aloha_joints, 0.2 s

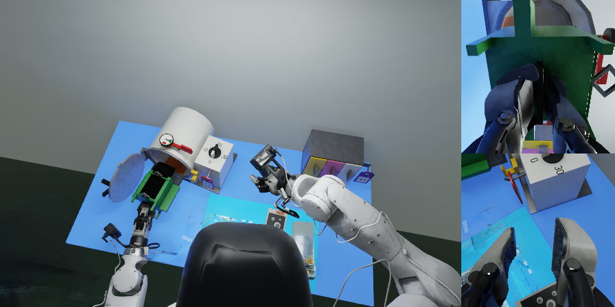R joints -13 -36 26 -115 -8 8 48, 477 -60 304, 51 65 -57, 77 -64 -5, 32. L joints 109 -82 -95 -102 -11 -15 -6, 423 306 105, 100 -3 -1, 1 0 100, 5. Camera 64 4 1167, 48 2 -87, 5 -100 1
[1.907, -1.436, -1.651, -1.786, -0.185, -0.263, -0.098, 0.05, -0.234, -0.626, 0.446, -2.002, -0.139, 0.137, 0.845, 0.27]

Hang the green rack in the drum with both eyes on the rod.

[1.797, -1.444, -1.625, -1.711, -0.167, -0.238, -0.084, 0.00, -0.219, -0.631, 0.429, -2.006, -0.186, 0.138, 0.853, 0.27]
